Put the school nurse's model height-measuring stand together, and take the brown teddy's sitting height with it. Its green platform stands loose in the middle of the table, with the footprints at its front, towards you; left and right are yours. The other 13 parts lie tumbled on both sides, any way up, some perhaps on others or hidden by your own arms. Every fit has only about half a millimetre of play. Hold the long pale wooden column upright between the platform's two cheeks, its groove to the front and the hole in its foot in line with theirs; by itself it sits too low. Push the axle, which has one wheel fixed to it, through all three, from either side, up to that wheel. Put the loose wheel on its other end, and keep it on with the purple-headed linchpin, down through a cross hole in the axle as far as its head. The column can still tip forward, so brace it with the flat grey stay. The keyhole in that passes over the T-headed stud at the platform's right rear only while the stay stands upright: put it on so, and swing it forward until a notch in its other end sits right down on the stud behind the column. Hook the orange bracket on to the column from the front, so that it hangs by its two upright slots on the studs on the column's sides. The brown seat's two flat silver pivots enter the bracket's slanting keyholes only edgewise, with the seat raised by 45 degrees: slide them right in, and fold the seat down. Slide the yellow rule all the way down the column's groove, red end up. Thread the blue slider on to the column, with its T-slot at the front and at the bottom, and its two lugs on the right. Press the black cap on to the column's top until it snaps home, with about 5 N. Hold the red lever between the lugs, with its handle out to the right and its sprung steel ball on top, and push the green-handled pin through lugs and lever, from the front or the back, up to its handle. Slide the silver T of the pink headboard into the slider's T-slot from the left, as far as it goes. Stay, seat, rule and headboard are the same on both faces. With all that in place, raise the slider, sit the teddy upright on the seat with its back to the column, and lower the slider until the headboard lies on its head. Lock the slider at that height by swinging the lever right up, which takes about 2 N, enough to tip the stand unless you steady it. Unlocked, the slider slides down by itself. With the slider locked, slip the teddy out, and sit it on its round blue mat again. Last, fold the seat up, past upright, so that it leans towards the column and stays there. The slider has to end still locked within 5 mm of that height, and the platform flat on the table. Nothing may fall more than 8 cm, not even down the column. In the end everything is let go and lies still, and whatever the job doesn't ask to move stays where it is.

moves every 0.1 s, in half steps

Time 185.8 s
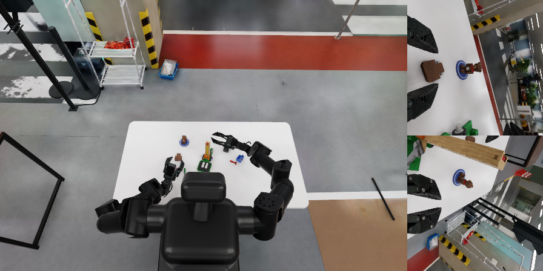C557 R517817451422532553536453581016e593755349 L460839421516537591596516477059e395774308

L501512498483474483500
L503504500489484488500
L502504501488484490500
L498512499485478487500
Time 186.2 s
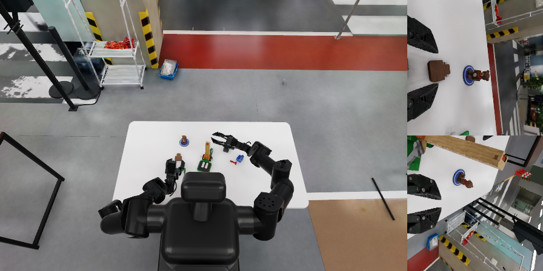C557 R517817451422532553536453581016e593755349 L460841421506546589599505491059e399776308

L504502501492486491500
L503502500494492495500
L498504499494492495500
L502498501497494497500
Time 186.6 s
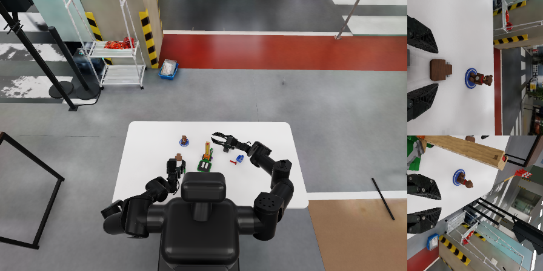C557 R517817451422532553536453581016e593755349 L460842421502550587600500498059e401778308

hold
hold
hold
hold
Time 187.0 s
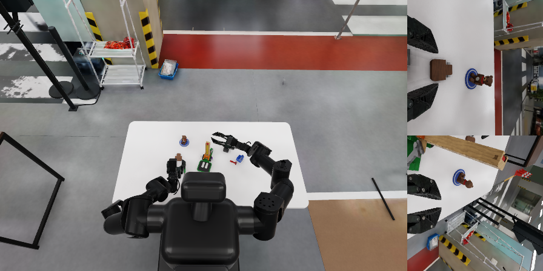C557 R517817451422532553536453581016e593755349 L460842421501550586600500498059e402778308

hold
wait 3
L505508507
L508514512498500499500
L505512509
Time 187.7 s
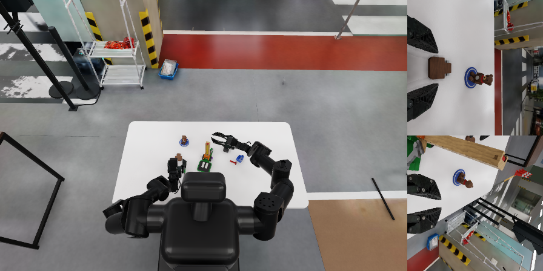C557 R517817451422532553536453581016e593755349 L461843422502550586600499499059e403779309

L502512507
L502514507497502500500
L502514507
L499508510
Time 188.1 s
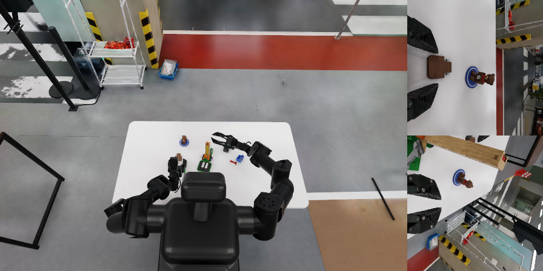C557 R517817451422532553536453581016e593755349 L462845424502551586600499498059e404780310

L499508510
L499506510
L499508507
L497506503
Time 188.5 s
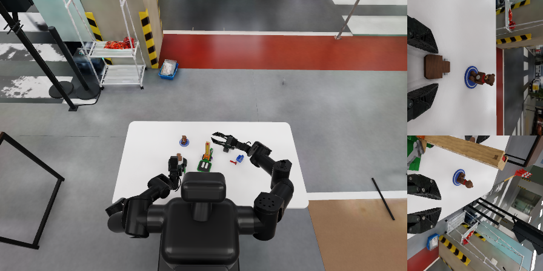C557 R517817451422532553536453581016e593755349 L462846426502552586600499498059e405780311

L494506500
L494504500500500503460
L496504499500500503460
L498502499500500500460
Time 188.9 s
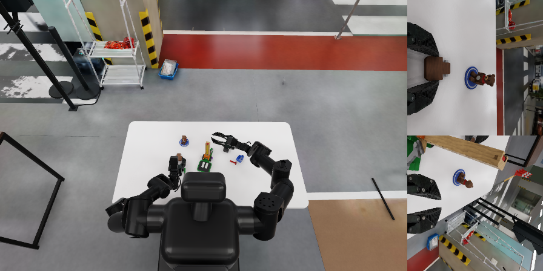C557 R517817451422532553536453581016e593755349 L461846426502551586600500498047e405780311

L498502499500500500460
L498502499500500500460
L497504497500500500460
hold
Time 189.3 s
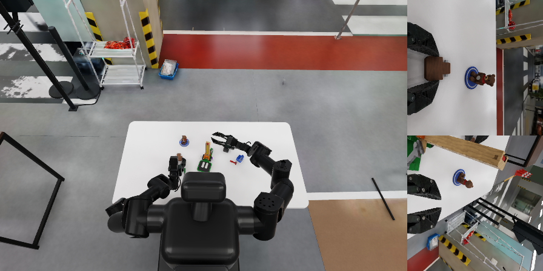C557 R517817451422532553536453581016e593755349 L461846426502551586600499498047e405780311

hold
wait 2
R506508492503502500500 L497488500
R511514483505506497500 L496474502
R521522463511510493500 L510450501497502500490
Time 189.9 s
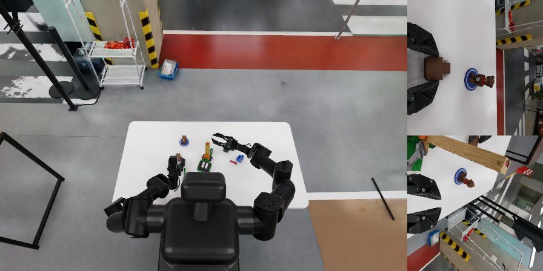C557 R518818450424531557538449577016e596755347 L460844425502553585600501498047e404779312

R527520452516514490500 L523436498493504499490
R531526445517516489500 L548438493486506501490
R528522442517514489500 L561450486479510503490
R520518454511510491500 L557462491484510500490
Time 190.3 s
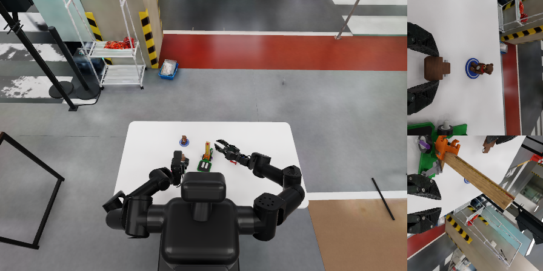C557 R523822441433528569541437566016e605753339 L468836421504564577600502493047e403777317

R519516459512510492500 L552460494484508500490
R525514458518514491500 L562468482476510503490
R520520457512512492500 L558462494484510500490
R518518460509510492500 L555464494483510501490
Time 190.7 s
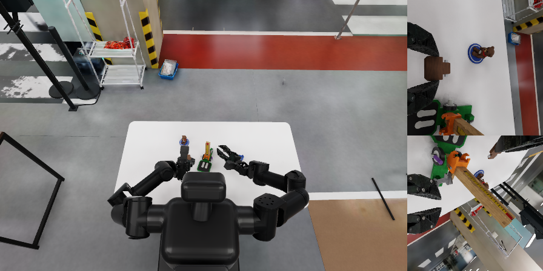C557 R527824434441523578543428554016e610754334 L479832417507576565599503486047e409777325

R519512461515512492500 L559470482473510504490
R517516464511510493500 L553466493482508500490
R509514474504506495500 L548468496483508501490e551498542
R507506485504504495500 L557474482476510503490e561492551
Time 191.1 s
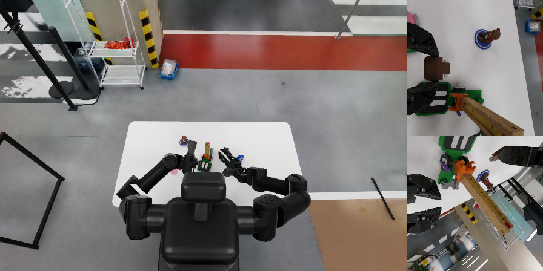C557 R530825429447520583543422546016e611755331 L489828412509586550598502479047e418776335

R505504488 L556470489482508500490
R505506491e503508487 L543476492485508503490
R505502497e502508488 L543480486482508503490
R506500500 L543480489483508501490e522462552
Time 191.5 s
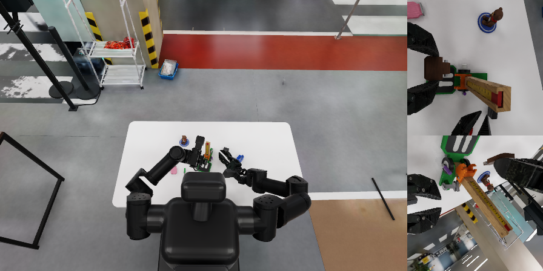C557 R530826428448520583542422545016e612755330 L498824408510593536597500474047e427773343

L534482494487506503490e509458549
L513488503496504505490
L516494503496502502490
L520500501494502500490e502470528
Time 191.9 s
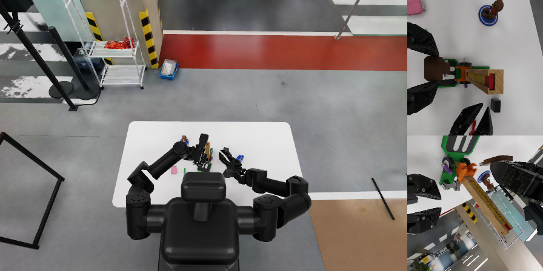C557 R531826428448520583542422545016e612755329 L502823407510595530596499472047e429768349

L522498502494504500490e500464534
L512496505496504502490
L510500506
L509506508e496474520
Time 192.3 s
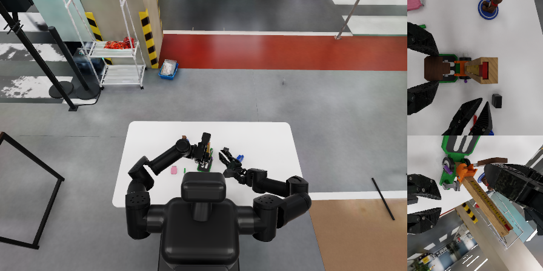C557 R531826427448520583542422545016e612755329 L505824408510596527595498470047e429764354

L505508512e492468522
L498502512
L502498504
hold
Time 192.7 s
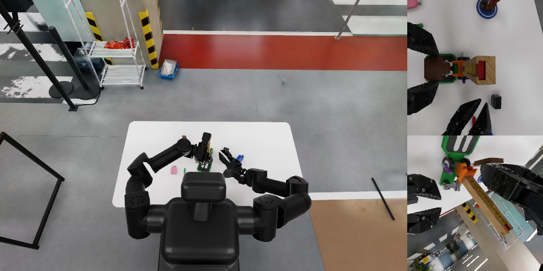C557 R531826427448520583542422545016e612755329 L505825409510596527595499470047e428760356

L502496501
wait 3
L503502505
L505506509
L501508511
L500504506e498482512
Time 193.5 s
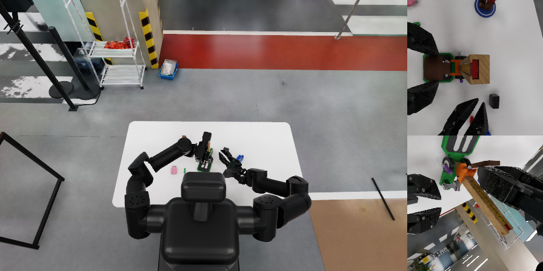C557 R531826427448520583542422545016e612755329 L506826410510596527595498470047e429760357

Le497484510
L495500503
hold
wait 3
L499502502
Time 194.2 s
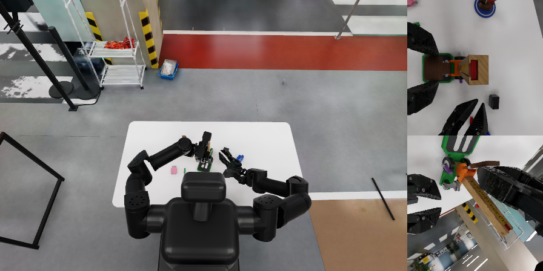C557 R531826427448520583542422545016e612755329 L506826411510596528595499470047e428758358

hold
L499504502
L499504504e498482512
L500504503e498482512
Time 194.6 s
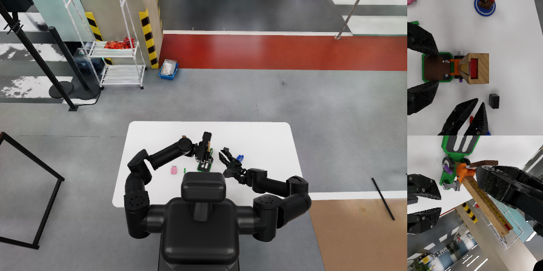C557 R531826427448520583542422545016e612755329 L506826411510596528595498470047e428757358

L496500505
hold
L500502500
hold
Le498484509
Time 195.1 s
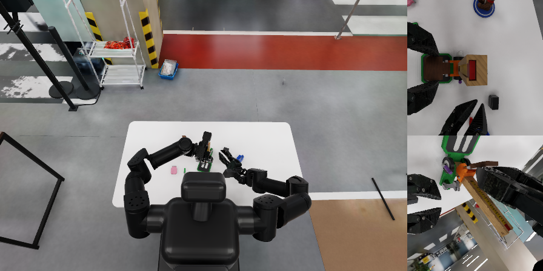C557 R531826427448520583542422545016e612755329 L506827411510596527595499470047e428755359

L502506504e501482511
L499506510
L502508510
L504508508
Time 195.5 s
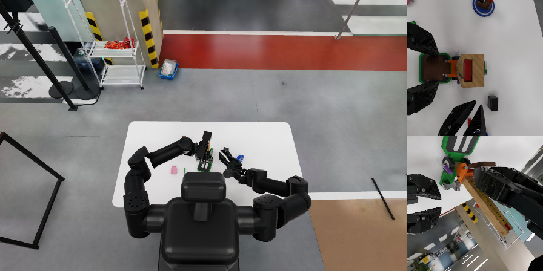C557 R531826427448520583542422545016e612755329 L506828412510596527595499470047e428753360

L504510508
L502510510
L502506507e506488508
Le504488508
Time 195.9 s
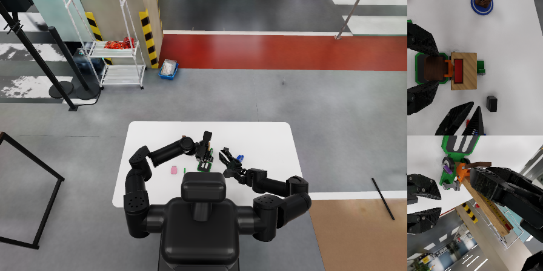C557 R531826427448520583542422545016e612755329 L507829414510596528595499470047e429753361

hold
hold
hold
L500502497505500497490
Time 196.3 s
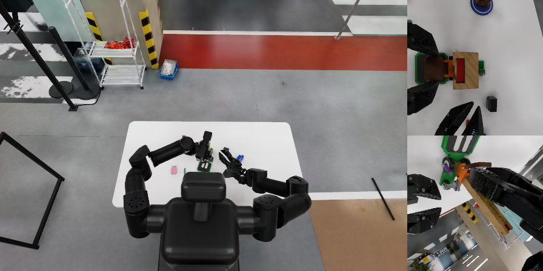C557 R531826427448520583542422545016e612755329 L507829414510595528595499470047e428753361

L498504496512502495490
L498506493518502494490
L498508490521500494490
L499508489522500492490
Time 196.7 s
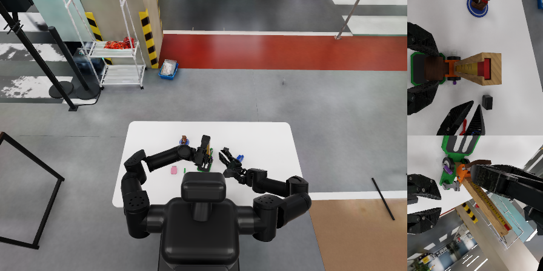C557 R531826427448520583542422545016e612755329 L506830414514590541595499469047e422756357

L499510489522500492490
L498510490522500492490
L498510490521500494490
L498510490521500494490
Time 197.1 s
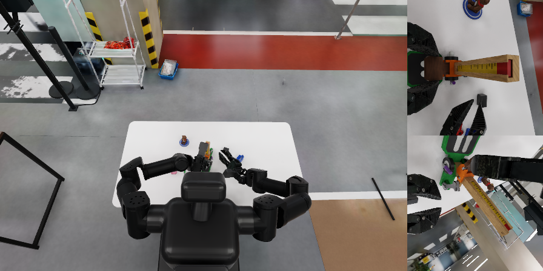C557 R531826427448520583542422545016e612755329 L506831413519581556595499469047e416761350

L498510490521500494490
L498510490522500492490
L498510490522502492490
L498510490519502493490
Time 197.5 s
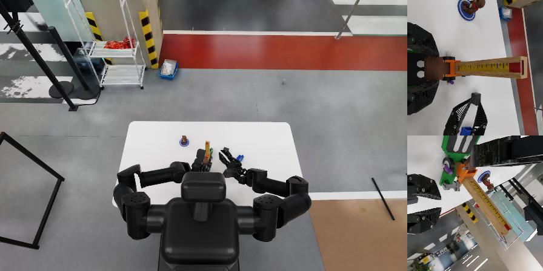C557 R531826427448520583542422545016e612755329 L506832413523569568595499469047e412765344

L499510492519500493490
L499512492521500494490
L498514490521500494490
L496514492518500494490
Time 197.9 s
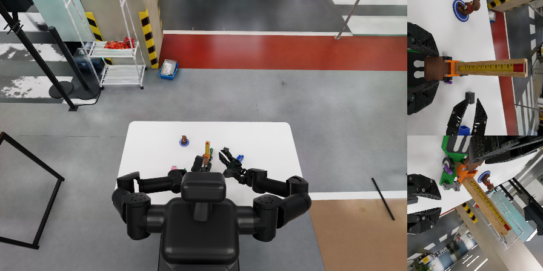C557 R531826427448520583542422545016e612755329 L506832413527556579595499468047e410769339

L498514493515500494490
L500510494512500495490
L501508493510500498490e502518478
L501504496
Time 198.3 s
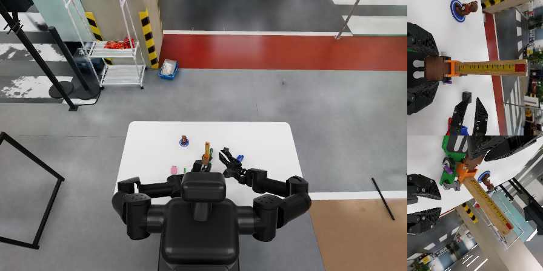C557 R531826427448520583542422545016e612755329 L506833412528548583595500468047e410772335

L504500498
hold
hold
hold
hold
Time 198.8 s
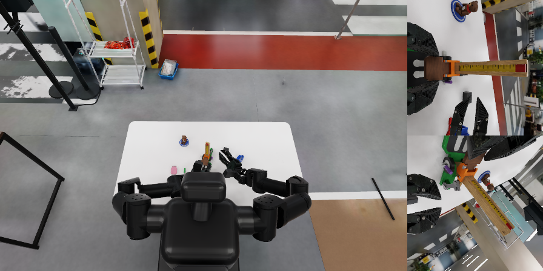C557 R531826427448520583542422545016e612755329 L506833412528548583595500469047e410773334

L503500500498500499514
L503500500498500499509
L501498498500500500507
L500500500
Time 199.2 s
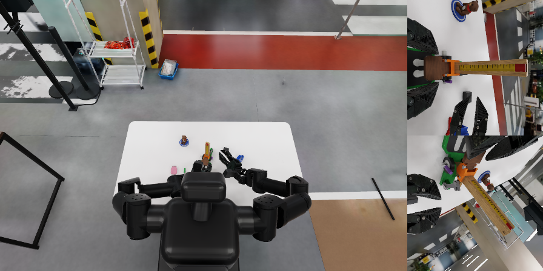C557 R531826427448520583542422545016e612755329 L506833412528548583595499469055e410773334

hold
hold
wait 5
R507502498497502503532 L495496491
R514502499493502505532 L491494479
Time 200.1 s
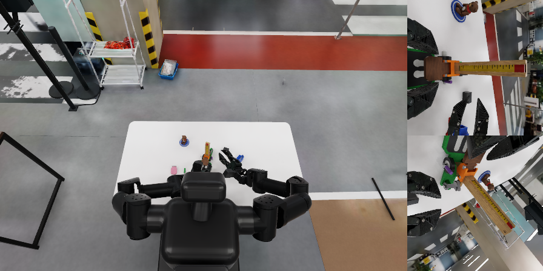C557 R531826427448521583543423546030e612755329 L506833411528548583595500469055e409772334

R535504493484500510525 L483488473
R549504489476500513510 L479482469
R566508490473502514500 L474478499
R569506490472502515500 L472482527
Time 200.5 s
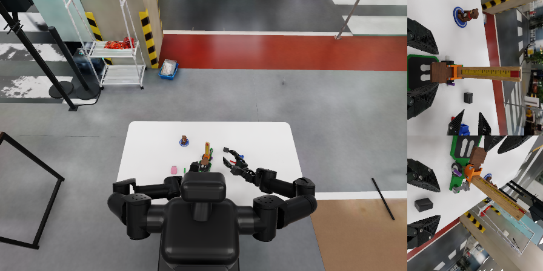C557 R540828424445530578550438560047e617751325 L501830409528549583595499468055e405770333

R571508490472502515500 L475484536500500500495
R571506490472502515500 L481490526500500500495
R570508488472502515500 L491496511500500500495
R571508487472502515500 L495500503
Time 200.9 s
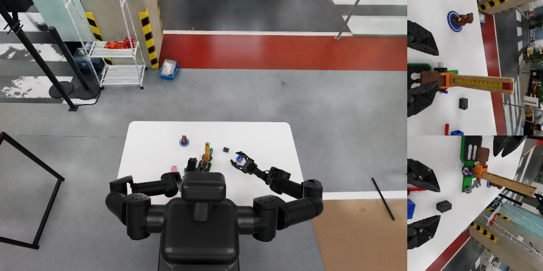C557 R553830420441540570557459572047e621746321 L499828413528548583595499468050e403768334

R571508487472502515500
R570508488472502515500
R570510488472502515500
R566510487473502514500
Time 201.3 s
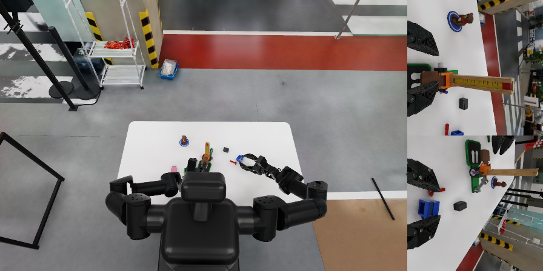C557 R565832417435547560560483578047e624743319 L499828413528548583595499468050e403768334

R544506495484502507500
R535508498485502508500e501506493
R531508497483502511500e498510496
R528510500486504507500
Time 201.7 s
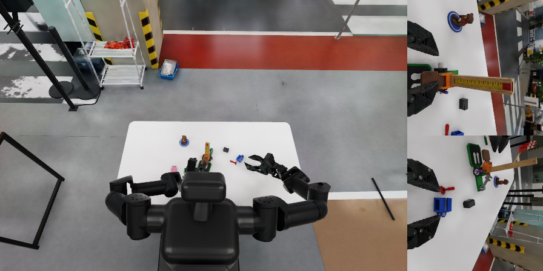C557 R573834415433550555562497579047e624744318 L498828413528548583595499468050e403768334

R506514505493500502500
R492516509
R490514512499500502500
R491512511
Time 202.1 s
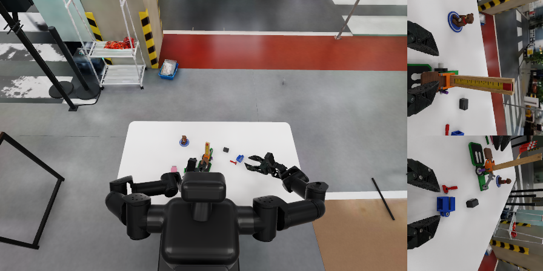C557 R573837416432551553562499579047e622746320 L498828413528548583595499468050e403768334

R492510509
R491510508
R491510508
R489510507
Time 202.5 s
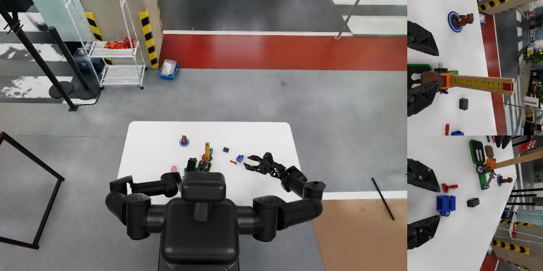C557 R572839418432551553562500579047e621748321 L498828413528548583595499468050e403768334

R493504505
R496502502
hold
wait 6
R493506505499500502500
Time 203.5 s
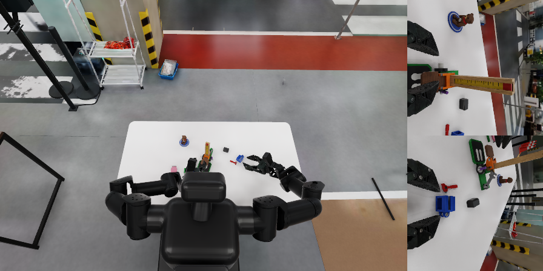C557 R571840418432551553562500579047e620748322 L498828413528548583595499468050e403768334

R488514508
R485518508
R488516508
R491512505
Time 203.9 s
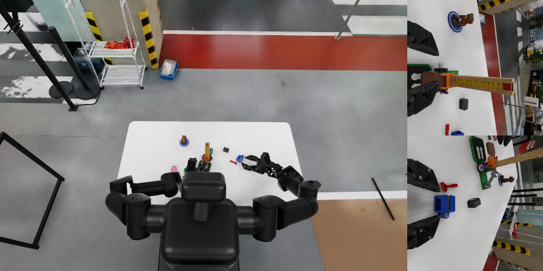C557 R568843420432550553562500579047e617751324 L498828413528548583595499468050e403768334

R492506506
R495502509
R494502510
R494502510
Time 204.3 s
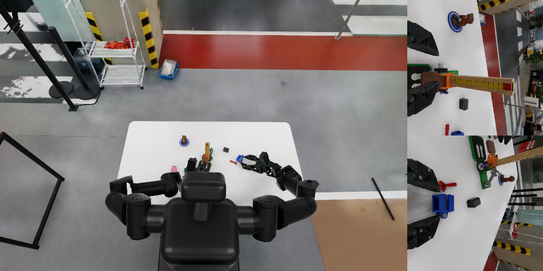C557 R567844421432550553562500579047e616753325 L498828413528548583595499468050e403768334

R496504505
R498504499
R500502497500500500460
R500500497500500500460
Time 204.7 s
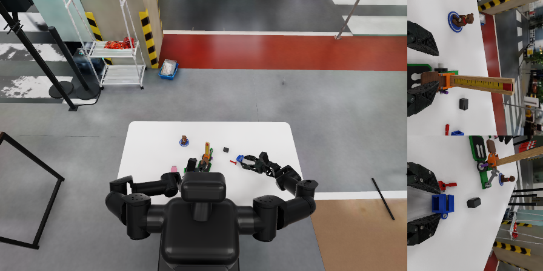C557 R567844421432550553562500579038e616753325 L498828413528548583595499468050e403768334

R500500500500500500460
R500500500500500500465
R500500500500500500465
R500500500500500500465
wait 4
R502486501 L500498497498500496500
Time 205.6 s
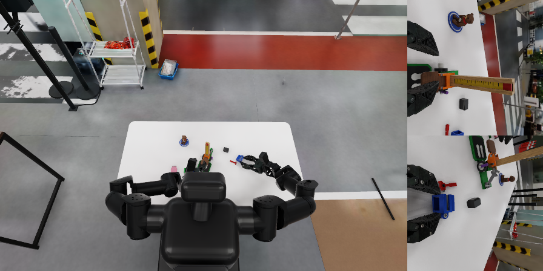C557 R567844421432550553562501579036e616753325 L498828413528549583595499468050e402768334

R503474503 L499496492495498493500
R499454502503498500490 L499488489489498483500
R491442498507496498490 L500480487483498473500
R469446490518492494490 L493476489482498472500
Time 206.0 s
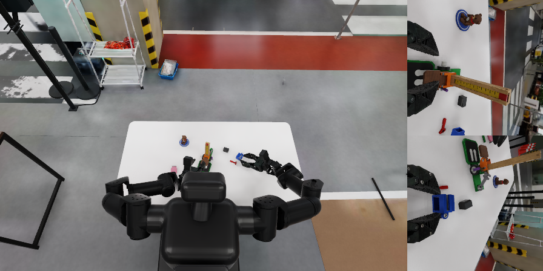C557 R565835421431549554560496580036e620748323 L497826411534552578594483471050e398766331

R453458481525488492490 L496474486480498470500
R438466474526484491490 L495472488480498470500
R440468475527484489490 L495472488482498472500
R462478486517490496490 L497480495491498482500
